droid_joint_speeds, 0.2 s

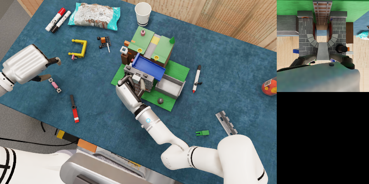R joints 55 -117 0 -66 -89 63 -104, 364 60 118, 93 -3 -36, 3 100 0, 33, tips -4 70 126, -2 126 133, -9 86 77, -27 86 72, -46 90 69. L joints 11 -63 -19 -99 122 67 18, 259 327 185, 34 -16 -93, 84 -39 38, 46, tips -2 63 136, -1 131 143, 10 86 85, 28 87 81, 46 93 78. Camera 132 -46 767, 28 11 -95, 39 -92 0

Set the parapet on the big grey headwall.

[-0.19, 0.08, -0.02, -0.62, 0.09, 0.04, -0.59, 0.57, 0.000, 0.000, 0.000, 0.000, 0.000, 0.000, 0.000, 0.000, 0.000, 0.000, 0.000, 0.000, 0.000, 0.000, 0.000, 0.00, 0.00, 0.00, 0.00, 0.00, 0.00, 0.00, 0.43, 0.000, 0.000, 0.000, 0.000, 0.000, 0.000, 0.000, 0.000, 0.000, 0.000, 0.000, 0.000, 0.000, 0.000, 0.000]
